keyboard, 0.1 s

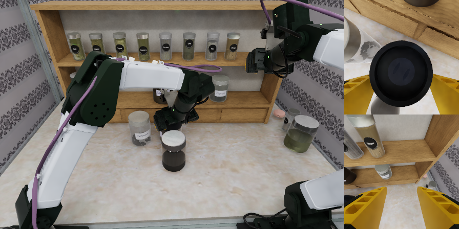R 283 228 597, 8 54 84, 100 -1 -9, 58. L 4 439 582, -21 86 46, 90 -1 43, 92. Camera 530, 0 57 82, 100 0 0

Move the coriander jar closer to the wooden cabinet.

L> a4 f3 s1 k1 j1
